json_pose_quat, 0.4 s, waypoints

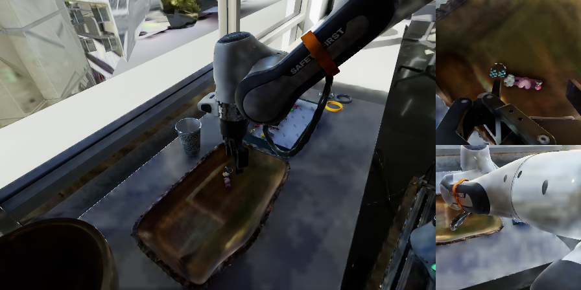R 514 204 88, -2 1 -100, -87 50 3, 76. Camera 203 568 574, 54 -53 -66, -72 -69 -4
{"arm": {"position": [0.514, 0.204, 0.088], "rotation": [0.006, 0.502, -0.865, -0.012], "gripper": 0.076}}

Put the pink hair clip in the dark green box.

{"arm": {"position": [0.524, 0.222, 0.075], "rotation": [0.000, 0.549, -0.836, 0.001], "gripper": 0.075}}
